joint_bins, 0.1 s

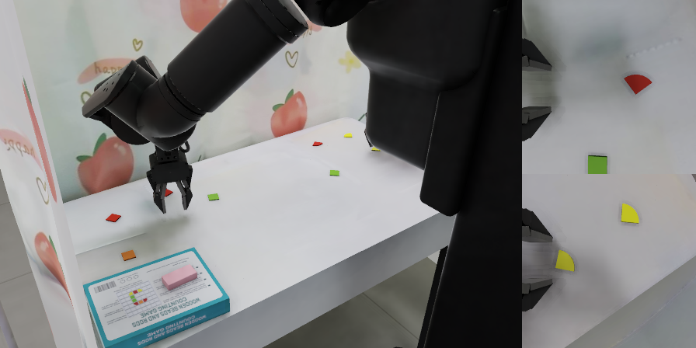R joints -1 0 -30 -99 -67 85 -67, 340 -341 40, 15 -11 -98, -56 -83 1, 40. L joints -34 35 -42 -77 74 85 27, 396 265 40, 0 -2 -100, -35 -94 2, 39. Camera -466 644 674, 69 -50 -52, -59 -81 0

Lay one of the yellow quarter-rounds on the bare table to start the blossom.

125 128 126 132 124 128 123 95 126 128 125 129 129 126 128 93
